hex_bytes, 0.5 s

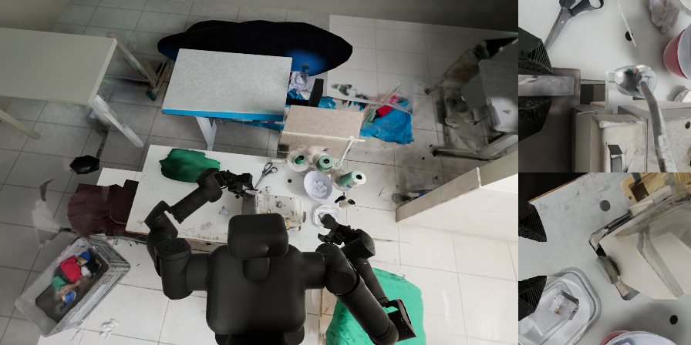R 314 1314 162, -27 94 22, 63 0 78, 42. L -48 1331 371, 54 84 -6, -10 -1 -99, 29. Camera 1451, -1 94 34, 100 1 0

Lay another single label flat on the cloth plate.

8008008008008008008BD84F8046B380A7EF7FDAAF
